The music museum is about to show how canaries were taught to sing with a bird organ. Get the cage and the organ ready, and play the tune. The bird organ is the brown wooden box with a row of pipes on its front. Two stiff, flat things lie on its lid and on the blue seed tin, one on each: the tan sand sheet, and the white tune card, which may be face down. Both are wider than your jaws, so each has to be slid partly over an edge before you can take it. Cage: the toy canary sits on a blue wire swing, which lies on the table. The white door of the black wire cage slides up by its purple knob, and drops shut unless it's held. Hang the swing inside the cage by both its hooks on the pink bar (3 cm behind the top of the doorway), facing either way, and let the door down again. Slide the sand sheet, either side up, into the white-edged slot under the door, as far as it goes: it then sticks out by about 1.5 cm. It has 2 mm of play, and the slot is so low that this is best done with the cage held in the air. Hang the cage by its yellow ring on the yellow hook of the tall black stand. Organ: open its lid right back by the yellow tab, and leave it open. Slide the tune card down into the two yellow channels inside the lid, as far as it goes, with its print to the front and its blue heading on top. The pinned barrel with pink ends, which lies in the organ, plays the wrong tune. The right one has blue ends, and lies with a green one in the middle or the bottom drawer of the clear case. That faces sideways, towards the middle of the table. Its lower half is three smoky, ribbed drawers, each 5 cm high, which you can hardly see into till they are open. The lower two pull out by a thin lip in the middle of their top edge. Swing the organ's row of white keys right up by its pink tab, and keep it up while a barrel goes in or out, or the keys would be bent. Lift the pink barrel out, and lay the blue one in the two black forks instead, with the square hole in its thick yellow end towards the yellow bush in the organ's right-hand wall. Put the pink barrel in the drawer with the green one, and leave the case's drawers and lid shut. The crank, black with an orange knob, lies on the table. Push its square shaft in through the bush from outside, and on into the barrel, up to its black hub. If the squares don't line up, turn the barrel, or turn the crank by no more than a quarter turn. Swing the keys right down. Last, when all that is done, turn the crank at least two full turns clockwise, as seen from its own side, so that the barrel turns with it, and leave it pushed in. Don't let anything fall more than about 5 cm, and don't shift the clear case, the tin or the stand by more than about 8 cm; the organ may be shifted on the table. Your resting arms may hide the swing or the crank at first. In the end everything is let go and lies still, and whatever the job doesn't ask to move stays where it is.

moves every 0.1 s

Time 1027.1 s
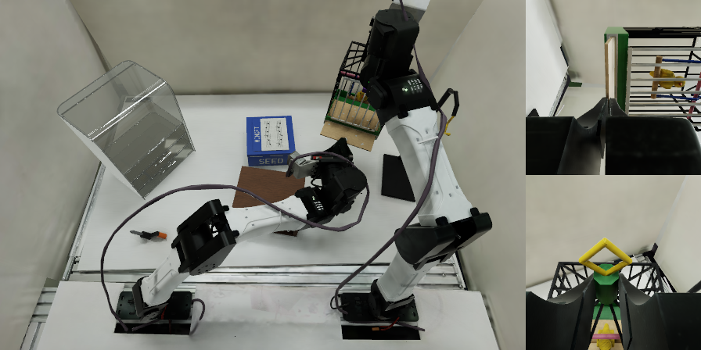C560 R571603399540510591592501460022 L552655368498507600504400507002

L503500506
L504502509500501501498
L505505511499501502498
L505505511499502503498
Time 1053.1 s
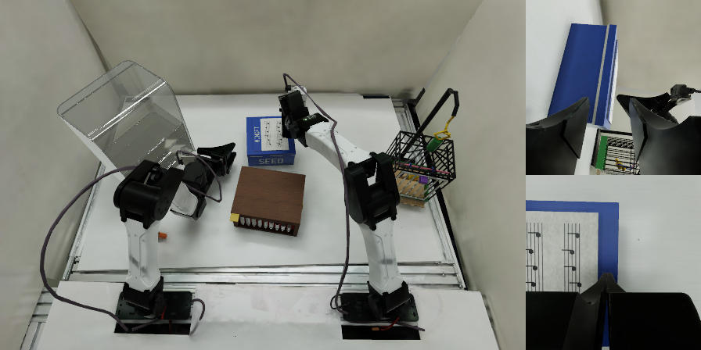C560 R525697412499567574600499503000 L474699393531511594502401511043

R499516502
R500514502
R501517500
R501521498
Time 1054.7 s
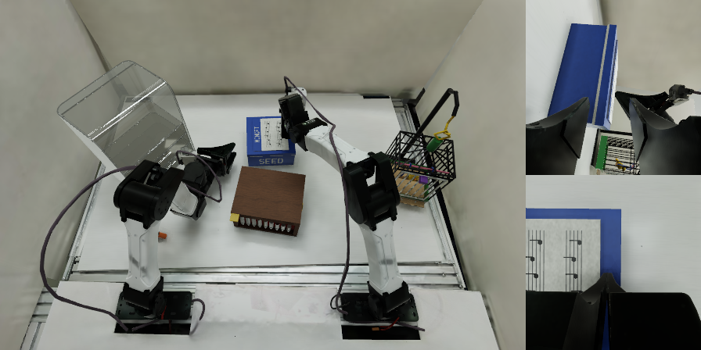C560 R524697413498563577600501502000 L474699393531511594502401511043

R502506495497499499500
R502506496497499499500
R502505497
R501505497
R501504497
R500504498
R500504498
R500504498
R500504498
R501503498
R500503498
R500503498
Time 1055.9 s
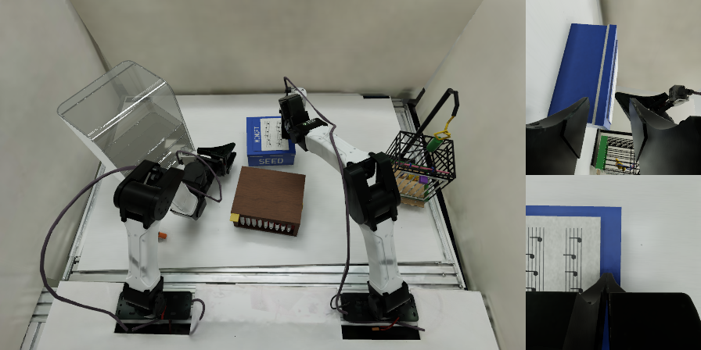C560 R524697413498564577600500503000 L474699393531511594502401511043

R500503498
R501503499
R500503499
R500503499
R500503499
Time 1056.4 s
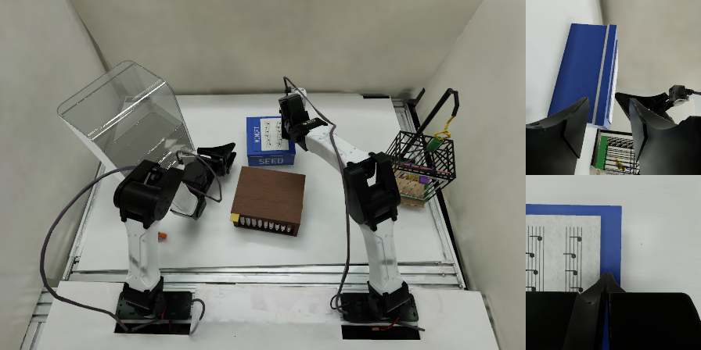C560 R524697412497564577600500503000 L474699393531511594502401511043

R500503500
R500503500
R494507500499501499500
R487512500498501499500
R482512500
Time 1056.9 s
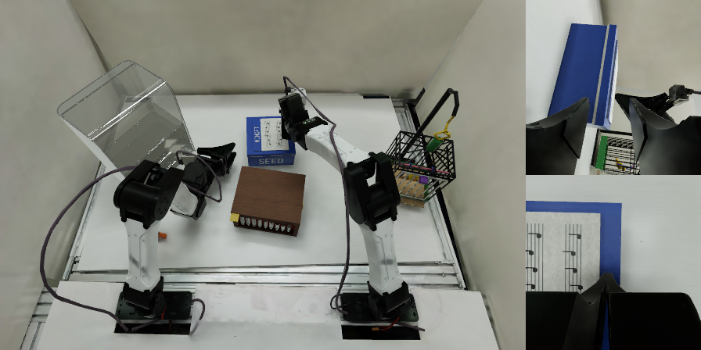C560 R524697412498566575600499503000 L474699393531511594502401511043

R476512500499502499500
R471513500
R465513499
R461513499501500503500
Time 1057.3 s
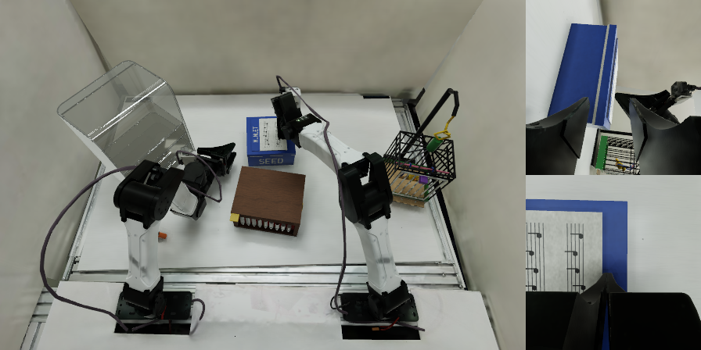C560 R521698411503567574600494501000 L474699393531511594502401511043

R459514499501500504500
R458513500501500505500
R457513501502499505500
R463513502502499506500
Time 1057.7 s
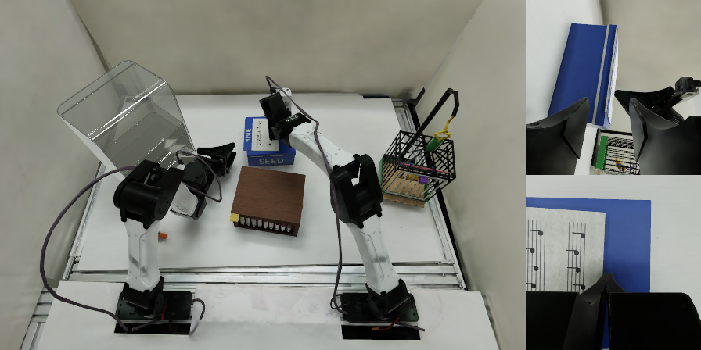C560 R515697411504567574600493501000 L474699393531511594502401511043

R470512503503499506500
R476513502502499506500
R478514502501498506500
R484491502502497506500
R490467503504497507500
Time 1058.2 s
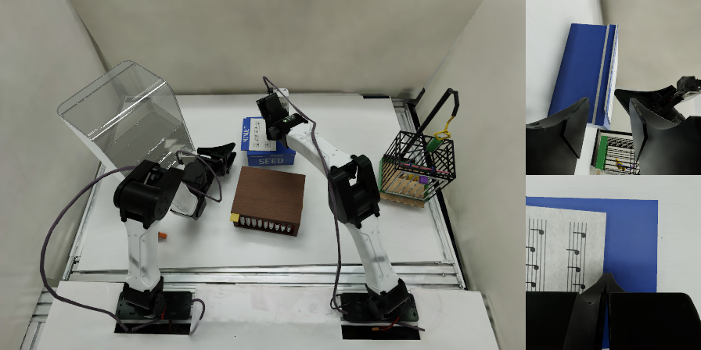C560 R514698411503568573600493502000 L474699393531511594502401511043

R492462505504498507500
R495458508505500507500
R495459512508501507500
R493459518512502507500
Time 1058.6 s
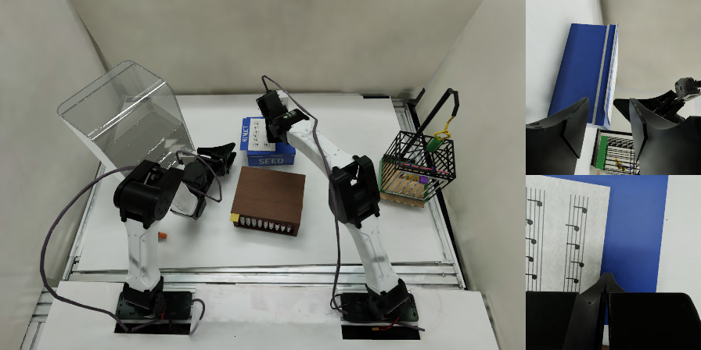C560 R514698405501576565600493506000 L474699393531511594502401511043

R490459524516503508500
R490458527517503508500
R490458527517503508500
R490458527517503508500
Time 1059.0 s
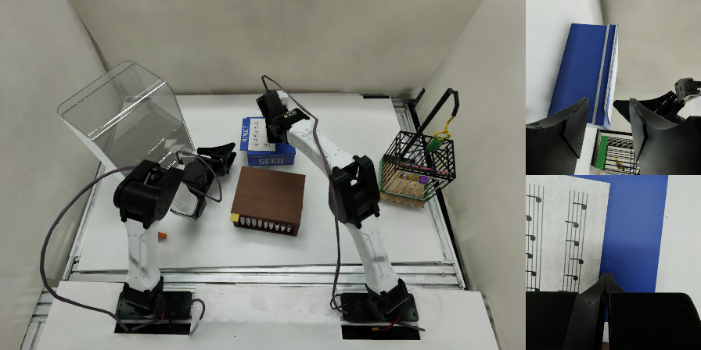C560 R514697405501576565600493507000 L474699393531511594502401511043

R490460527517503508500
R491465525516503508500
R493470522514503507500
R493474519512502506500
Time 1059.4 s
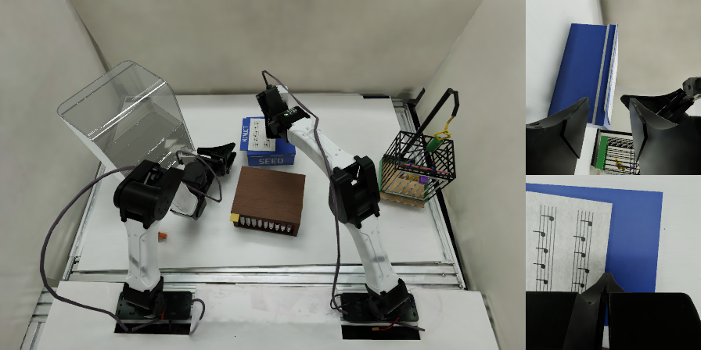C560 R512693408500572570600495505000 L474699393531511594502401511043

R494477515510502505500
R495480512508501505500
R496485508506501504500
R498490504504500502500
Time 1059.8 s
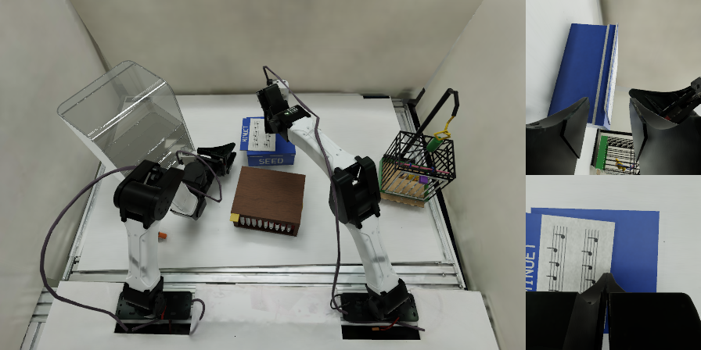C560 R511689411499566575600498503000 L474699393531511594502401511043

R499495501
hold
R501506498
R502509497497499499500
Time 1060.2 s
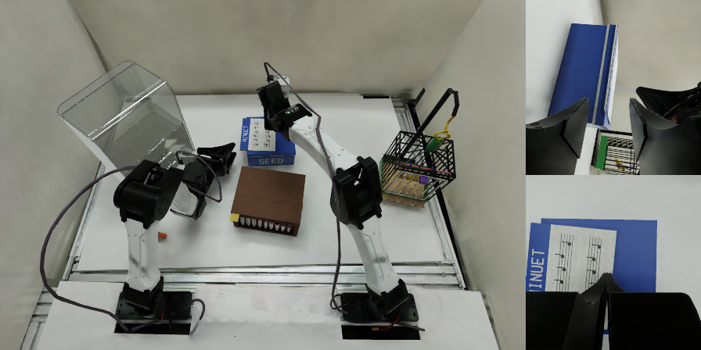C560 R511686412498564577600500503000 L474699393531511594502401511043

R502509497497499499500
R501509497497499499500
R501509497497499499500
R501509497497499499500
R501509497497499499500
R501509497497499499500
R501508497
R501506498
R500505499
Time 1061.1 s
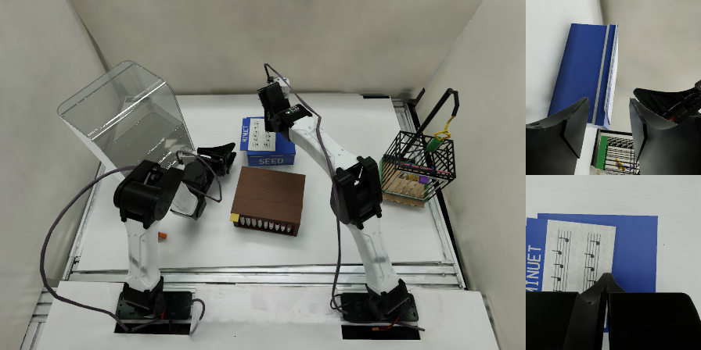C560 R511687411498566575600500503000 L474699393531511594502401511043

R500503500
R500502500
R500502500
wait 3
R499488493501501500500 L504503501499501500500
R499475486 L508506502498502501500
R499462479501502501500 L512509503497504501500
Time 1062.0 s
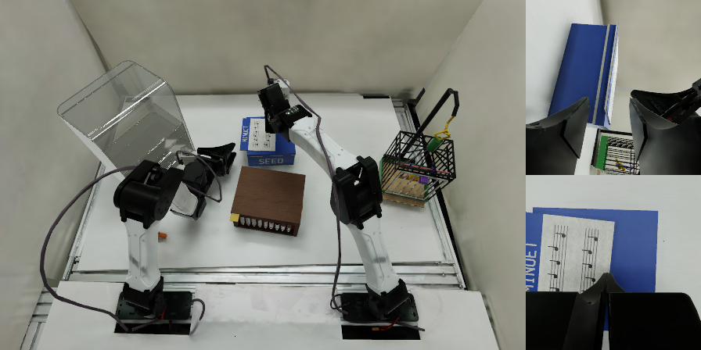C560 R512688410498568574600498504000 L474699393531512594502401512043

R499456480502502501500 L512510504497504502500
R497444478504502502500 L512509509498502501500
R494440476504500502500 L512506512499500501500
R493447479504500502500 L511504511
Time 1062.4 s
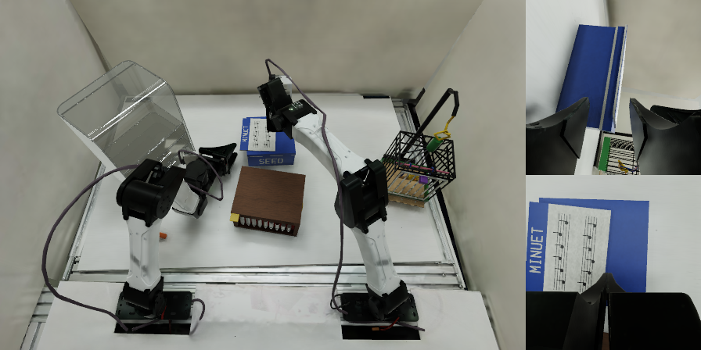C560 R512680405499569573600498504000 L476702395531514594503401514043

R494456485504500502500 L514502511
R496466491504501502500 L516501511499500499500
R497474495504501502500 L519500513
R496477497504502502500 L521500513
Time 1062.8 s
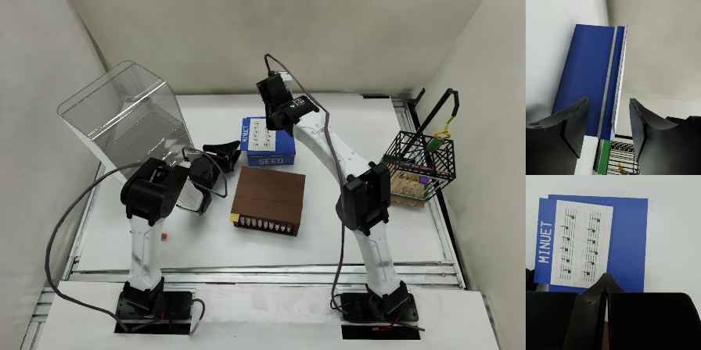C560 R512675402498569572600498505000 L479701398531514594503401514043

R496477498505502502500 L517501509500501499500
R495477498505501502500 L512501506
R495479499505501502500 L507501504
R496483499504501502500 L506500504
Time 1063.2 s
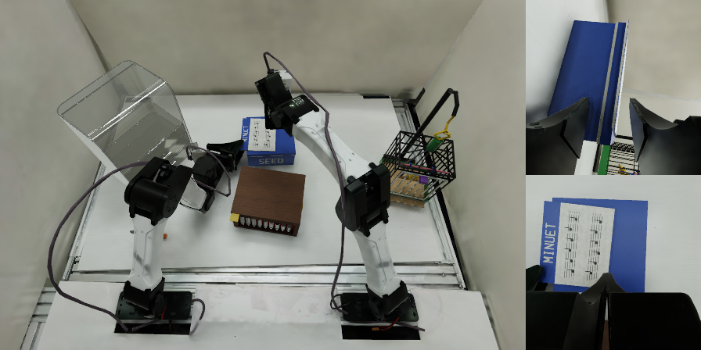C560 R511672402498567574600499504000 L481702399531514594503401514043

R499487499503501501500 L506499504500500499460
R501492500 L506499504500500499460
R502499501 L506499504500500499470
R501503501 L506506501498501500495
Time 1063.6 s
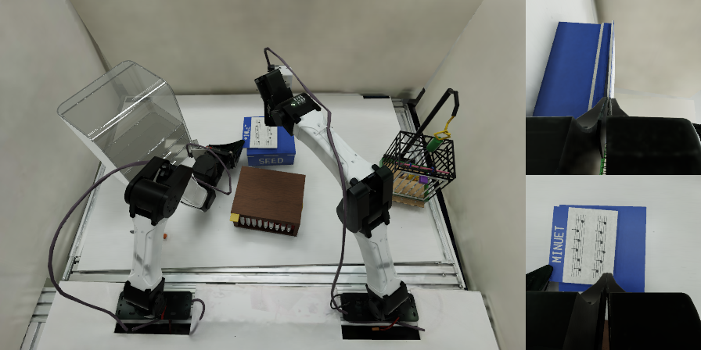C560 R511668402498565576600500503000 L482698400531509595501400510002

R500505500 L503513498495501501500
R500505500 L502514497495501501500
R500505501 L501513498495500502500
R500505501 L501513498496500502498
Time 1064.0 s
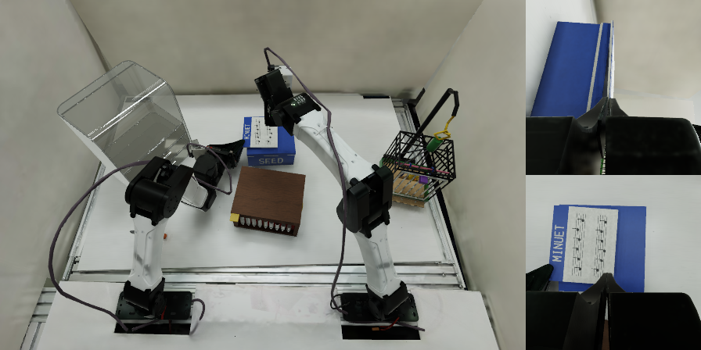C560 R511669402498565576600500503000 L482698400531509595500400510002

R500504501 L501513498496500502498
R500504501 L500513497496501502498
R500504501 L500513497496501502498
R500504501 L500513497496501502498
R500504501 L500514497495501502498
R500504501 L499502494494501502498
R500504501 L498491492493501503498
R500504501 L498491492493501503498
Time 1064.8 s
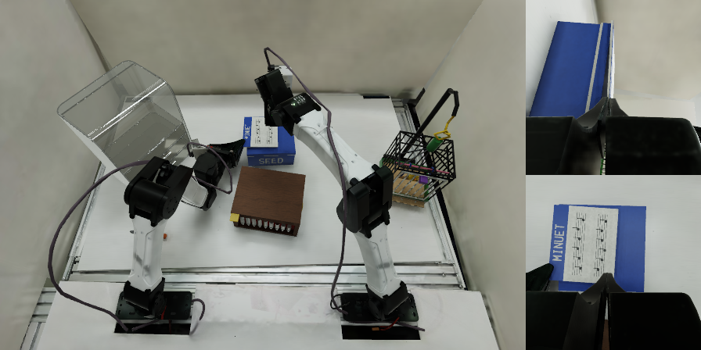C560 R511668402498565576600500503000 L482697400531512594501401512002

R500504501 L498484493496501502498
R499504501 L499481494
R499504500 L499477496502501500498
R499503500 L499473496503501500498
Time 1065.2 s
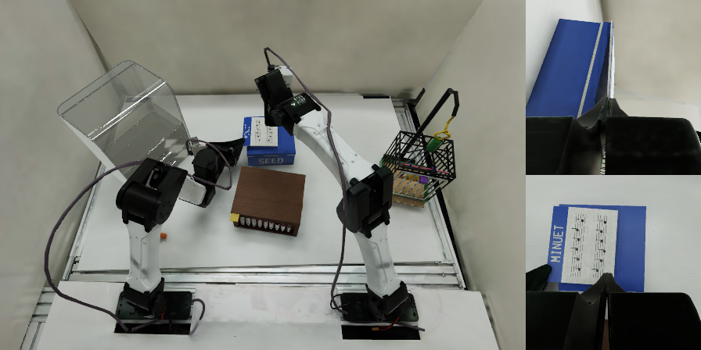C560 R511668402498565576600500503000 L482696400530517594502401517002

R500504501 L499471497505501500498
R499503501 L500469498506501500498
R499503501 L500467498507501500498
R499502500 L500465499508501499498
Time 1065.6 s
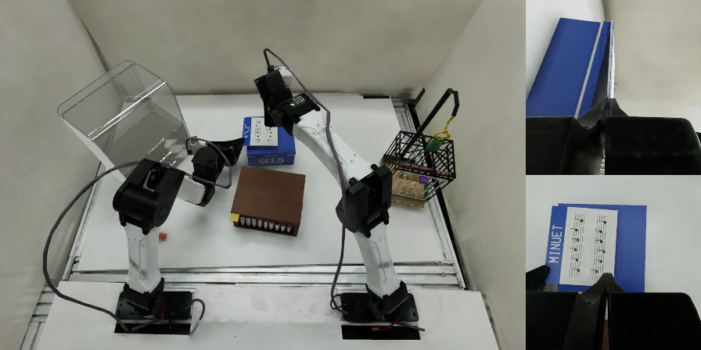C560 R511670402498566575600499503000 L482695400530519593503402519002

L500462500509501499498
R500498500 L500460500510501499498
R500498500 L500461500510501499498
R500498499 L500461501510501498498
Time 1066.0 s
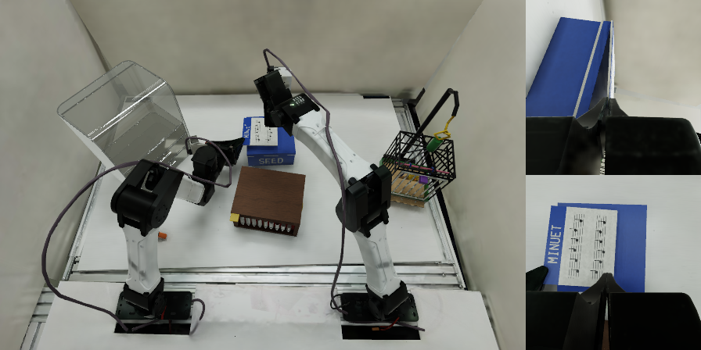C560 R511670402499566575600499503000 L482695400530520593504402520002

R500498499 L500461501511501498498
R500498499 L501462501511501498498
L501462501511501498498
L501462501511501498498
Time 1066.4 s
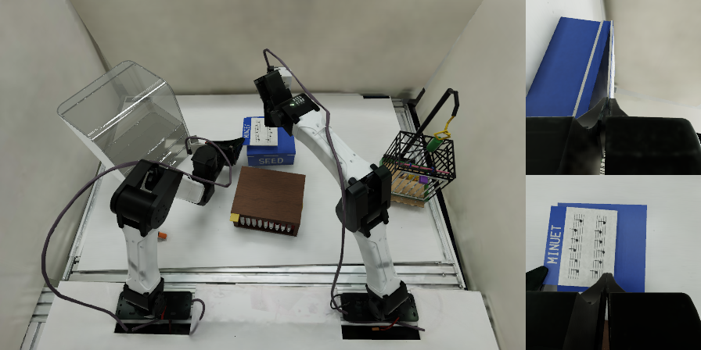C560 R511670402499566575600499503000 L482694400530521593504402520002

L501463501511501498498
L500466501510501498498
L500472502509500498498
L499480502507500498498
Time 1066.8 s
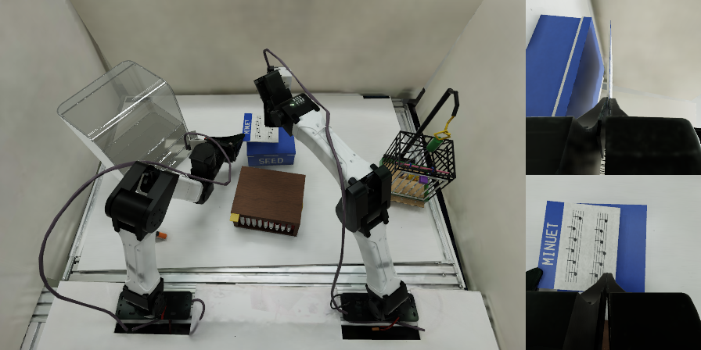C560 R511670402499566575600499503000 L483688399532516594504401516002

L499487502506499498498
L499492502504499498498
L499495501503499498498
L498499501
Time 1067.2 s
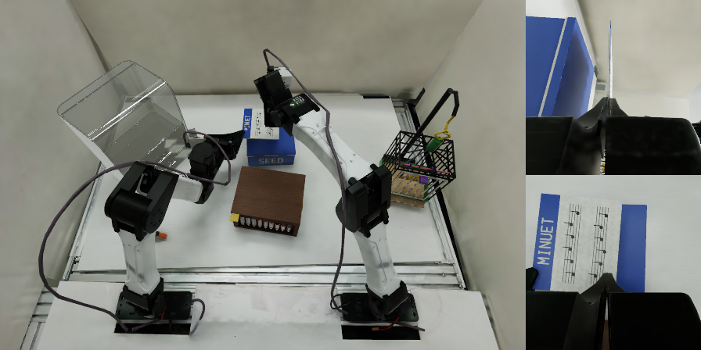C560 R511670402499566575600499503000 L483685400532511594502401510002

L498502501
R500498500 L498505501
R500497500 L499506500
R500497500 L499506500
R500497500 L499506500
R500497500 L499506500
R500497500 L499506500
R500497500 L499506500
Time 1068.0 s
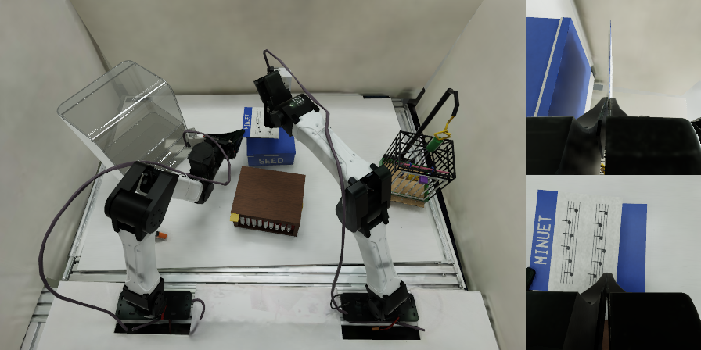C560 R511670402499566575600499503000 L483684400532509594502400509002

R500497500 L499506500
R500498500 L500506500
L500506500
L500505500
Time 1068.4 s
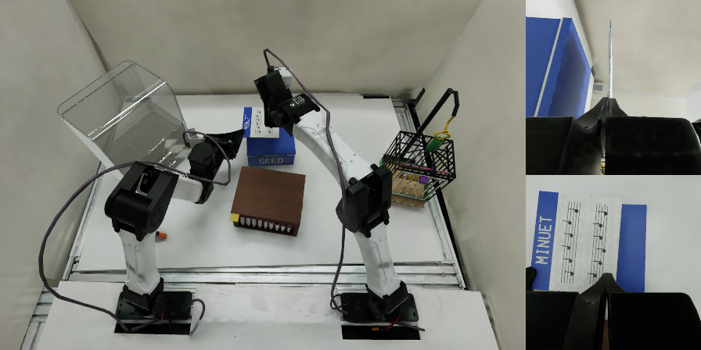C560 R511670402498566575600499503000 L483684400532510594501400510002

L499505500
L500503500
L500502499
L500502499
hold
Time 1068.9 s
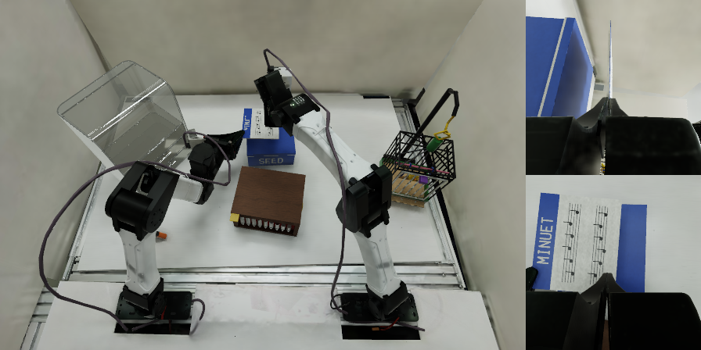C560 R511670402498566575600499503000 L483685400532511594502401511002

hold
hold
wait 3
R501496497504492500514 L505494492502505507498
R502493493508485499506 L509489484503510514498
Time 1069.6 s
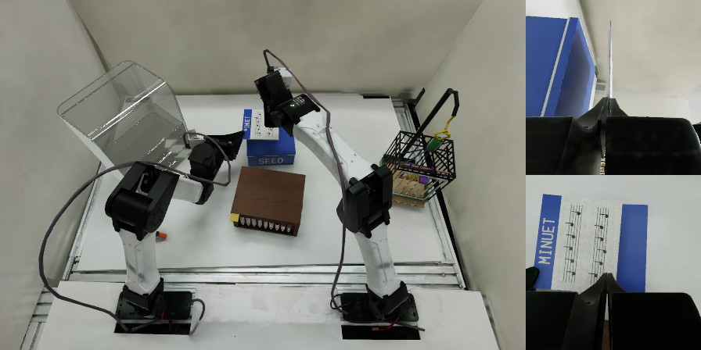C560 R511671400497566575600499505005 L483687399532513594504401512002

R501487488512478498507 L512478481507513520498
R496473490517475500500 L515460482511516523498
R494467491519473501505 L516447483516517524498
R495470488519472500505 L515448481517518525498
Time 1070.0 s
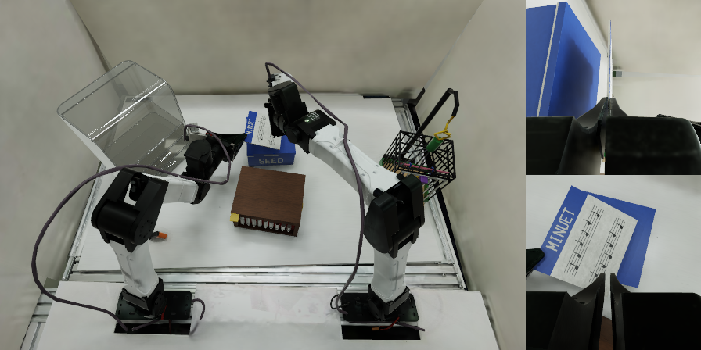C560 R511665393480558579596497527006 L485681394541514590523403505002

R497477484518472499506 L514453480517518526498
R497480481517471498500 L513455479518517526498
R497481481516472498505 L512454478518517525498
R497482481516473498500 L511453478519517524498
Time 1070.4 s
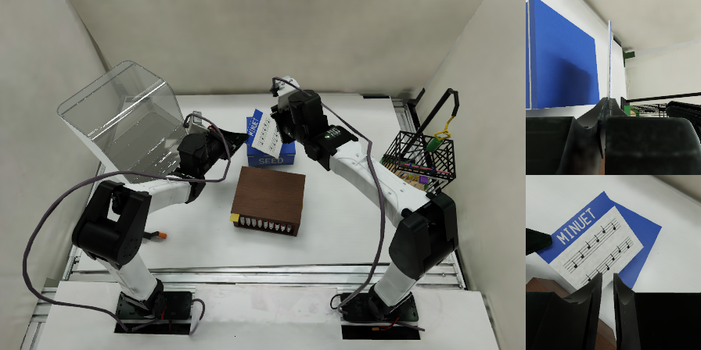C560 R512659385460547579587491549012 L487673387550515585544411490002

R497483481515473498505 L510452478520517523498
R497486479515473498500 L509453478521517522498
R497487478514473498506 L508456478522516521498
R498489477514474498500 L507458477522516520498
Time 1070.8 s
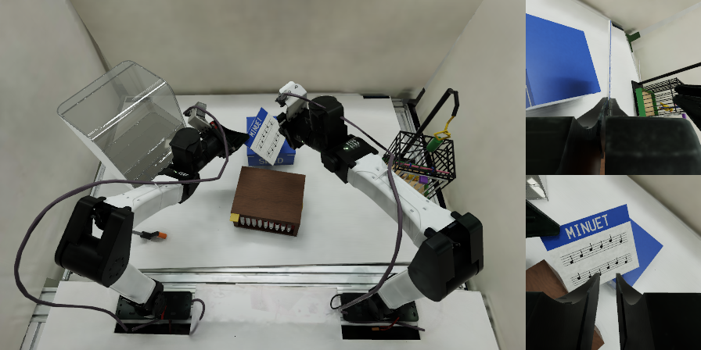C560 R513653378443538573573483566018 L488665381559514580557423471002

R498489477514474498506 L506458476522516520498
R498490476514474498500 L506457475523516520498
R498491476513473498505 L504463473522516519498
R497492475513473498500 L503470471522517519498
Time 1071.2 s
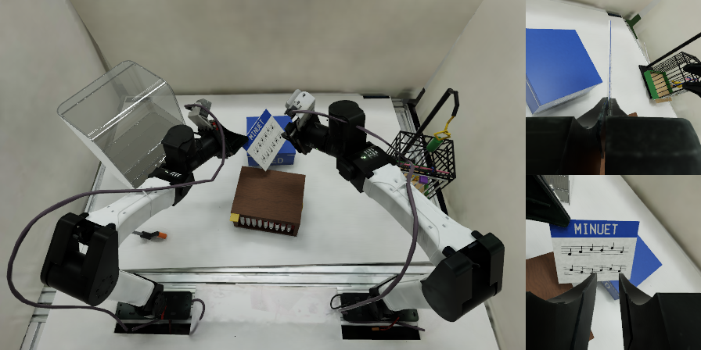C560 R514647371428529563557474578023 L488659375566513574564440452002

R498495473511473497505 L503472470522517518498
R498499471510473497500 L503473470522517518498
R499494471511473497506 L502468471524516517498
R500491471511473497500 L502462472526516517498
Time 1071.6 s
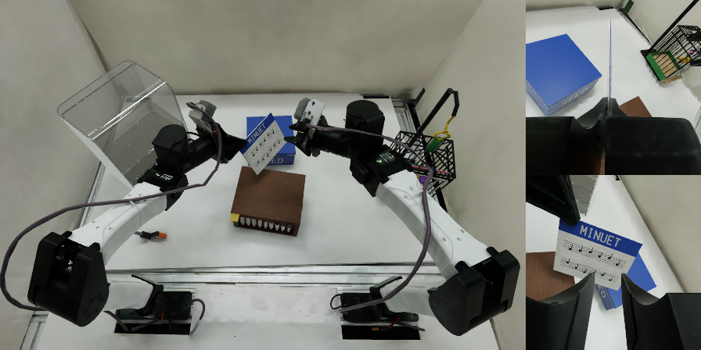C560 R515640363416522549539462584029 L488653367574511566564460435002

R500493470510473497505 L501469471525516516498
R500495469509472497500 L500478469524516516498
R500494469509472498505 L500479469524516515498
R501492469510472498500 L500481468524516515498
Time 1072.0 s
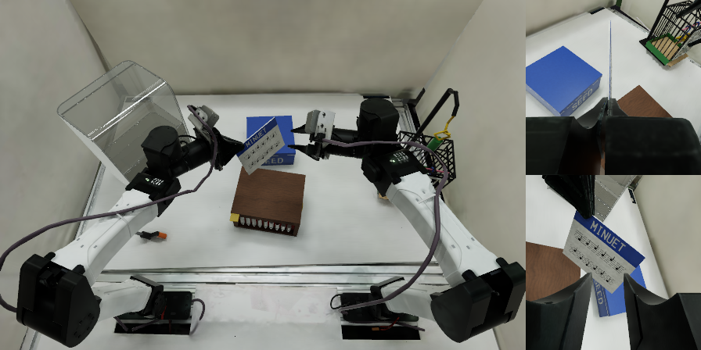C560 R516636356407519531519451585034 L487647360581509559559483421002

R501493469509473499506 L500484467524516515498
R501496469507473499500 L499488467524515514498
R502497467506473499506 L499491466524515514498
R504498466506473499500 L499493465523515513498
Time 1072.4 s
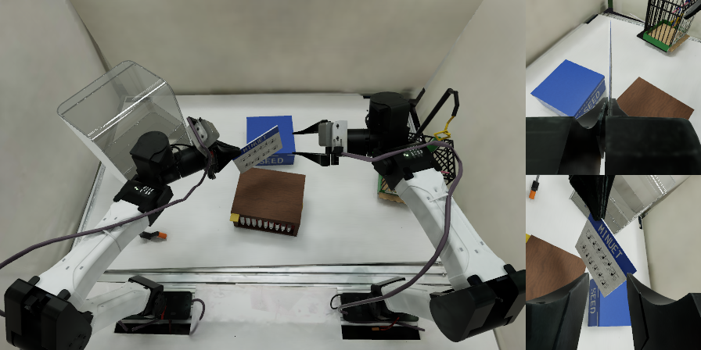C560 R517630347402518512499439580040 L486644353586507551550507414002

R503494473506476499505 L500492465524516513498
R502492480504480499500 L500492465524516512498
R501499487499486499500 L500494465524516511498
R501507490495490500500 L500496464524516511498
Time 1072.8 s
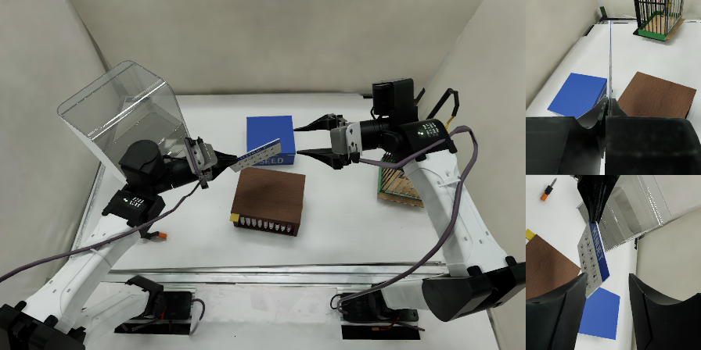C560 R518623343402519499485429569044 L484641344591506541538531413002

R501515492492494500500 L500498465523515510498
R500515496490496501500 L500499469521513508498
R499512500491497501500 L500501473518512507498
R499511501491497501500 L501502480512509505498
